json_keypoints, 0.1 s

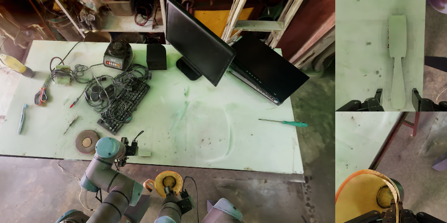R 196 50 110, 19 -6 -98, -88 -46 -14, 5. L 371 312 32, 0 4 -100, -100 -1 0, 50. Camera 321 58 948, 31 5 -95, 6 -100 -3
{"right": {"points": [172.9, 57.2, 227.9, 206.7, 56.0, 112.1, 184.8, 44.4, 108.6]}, "left": {"points": [370.8, 307.9, 152.1, 336.4, 311.7, 32.0, 405.9, 312.7, 32.3]}}

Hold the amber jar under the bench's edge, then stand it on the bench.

{"right": {"points": [172.6, 57.2, 253.0, 204.4, 55.0, 136.9, 186.9, 45.8, 134.0]}, "left": {"points": [370.5, 308.0, 152.0, 335.9, 311.9, 31.9, 405.9, 312.8, 32.2]}}
